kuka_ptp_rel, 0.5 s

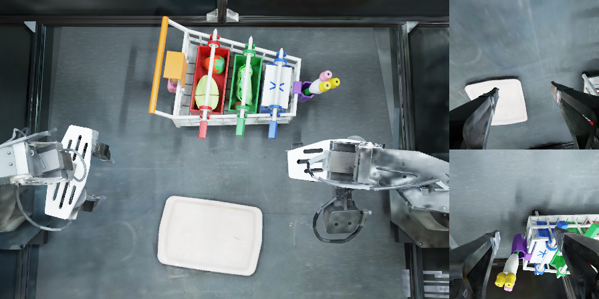R joints -9 -12 24 -10 74 -98, 84 -174 186, 17 3 -99, -5 100 2, 61. L joints 14 -25 42 -4 63 -153, 41 221 151, -3 -18 -98, 98 -22 1, 61. Camera 0 1 862, 14 -1 -99, 0 -100 1

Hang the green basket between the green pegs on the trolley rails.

R: PTP_REL {A1 1.98, A2 -2.45, A3 2.61, A4 0.55, A5 0.33, A6 1.16}
R: GRIP(61.6)
L: GRIP(61.6)
